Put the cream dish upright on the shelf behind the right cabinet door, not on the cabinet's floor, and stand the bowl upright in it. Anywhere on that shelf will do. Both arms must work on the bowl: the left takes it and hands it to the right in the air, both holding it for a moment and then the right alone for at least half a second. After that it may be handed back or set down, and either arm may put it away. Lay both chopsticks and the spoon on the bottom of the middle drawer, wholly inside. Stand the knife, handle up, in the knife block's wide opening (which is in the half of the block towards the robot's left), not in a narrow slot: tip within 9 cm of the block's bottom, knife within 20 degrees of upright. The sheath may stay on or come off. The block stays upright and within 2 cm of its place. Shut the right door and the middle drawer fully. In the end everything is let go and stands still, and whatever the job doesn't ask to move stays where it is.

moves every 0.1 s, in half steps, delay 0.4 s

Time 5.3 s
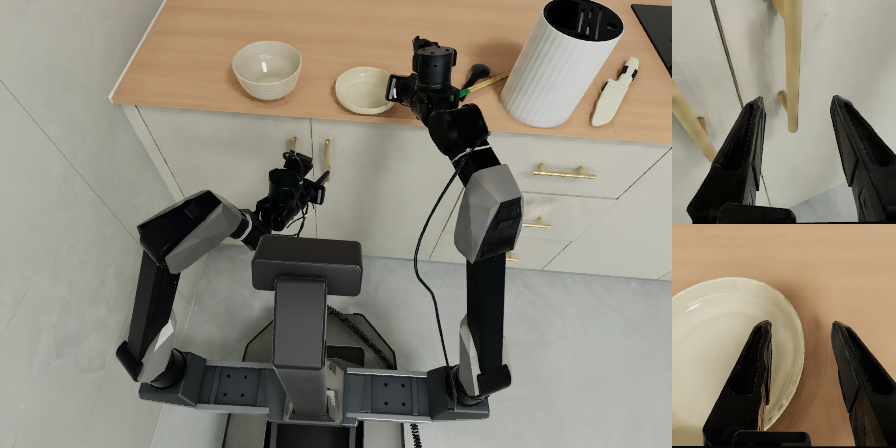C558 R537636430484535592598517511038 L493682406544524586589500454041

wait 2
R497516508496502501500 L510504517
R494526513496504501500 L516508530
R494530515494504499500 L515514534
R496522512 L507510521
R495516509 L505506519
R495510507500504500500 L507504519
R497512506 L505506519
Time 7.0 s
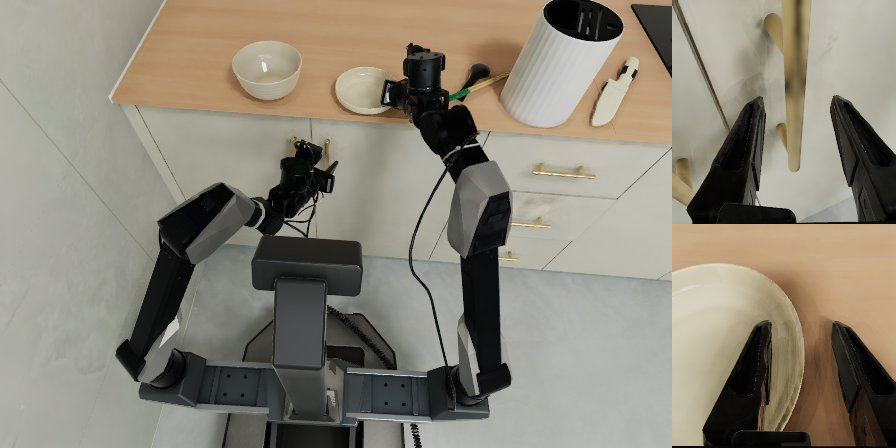C558 R536644433487540591598518506038 L499685416544524586589500454041

R498504500500500500493 L500500500500502498491
R498502500500500500493 L500500500500502500491
R498504500498500500493 L500500500500500500490
R498504500
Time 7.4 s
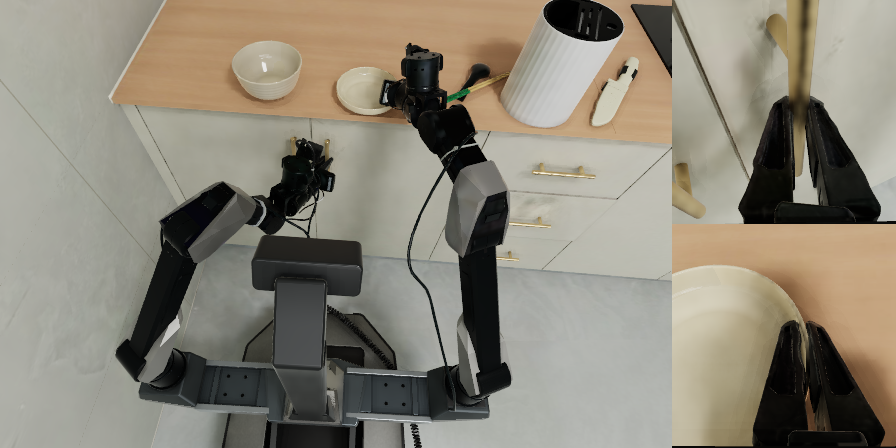C558 R536644434488540591598518505008 L499685417544524587589500455010

hold
hold
hold
R499490494502500500493 L502502470496500501491
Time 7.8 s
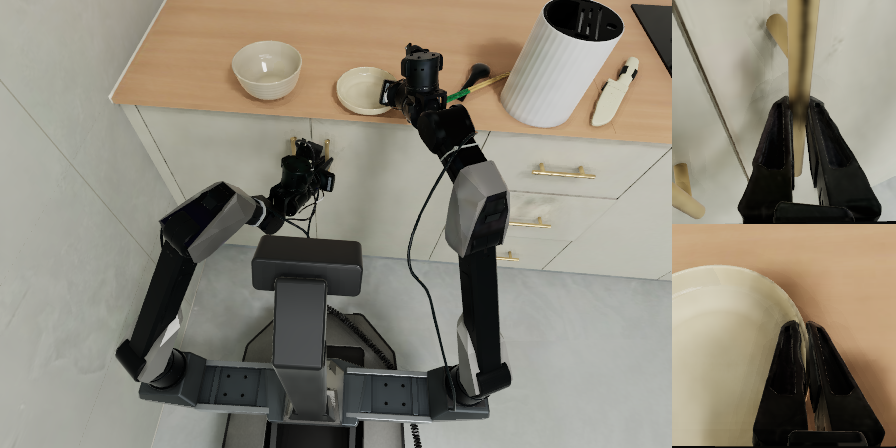C558 R536644434488540591598518505008 L499685417544524586589500455010

R500476488506500501493 L504502440491498505491
R500460482510500501493 L507500420489498507491
R505446480512500502493 L512500417489500507491
R507428479518500502493 L515500419489500507490
